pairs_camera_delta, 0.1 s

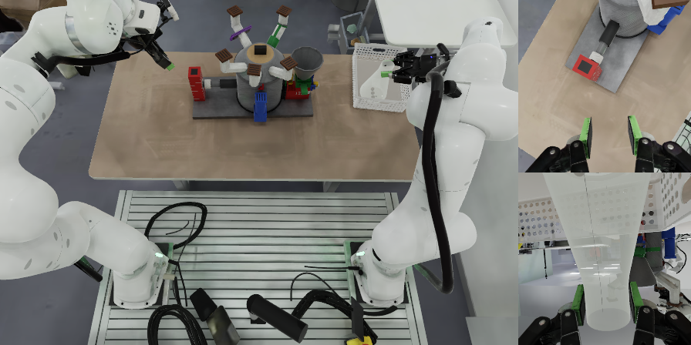R 454 -376 1136, -90 -7 43, -27 87 -41, 46. L -276 -332 931, 27 19 94, 56 77 -31, 41. Camera 1009, 2 -42 -91

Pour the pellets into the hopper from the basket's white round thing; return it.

R: position x=+0 y=-2 z=-5 grip=-40 | L: position x=+0 y=+0 z=+0 rotation rx=-0.1 ry=+0.0 rz=-0.1 grip=-1
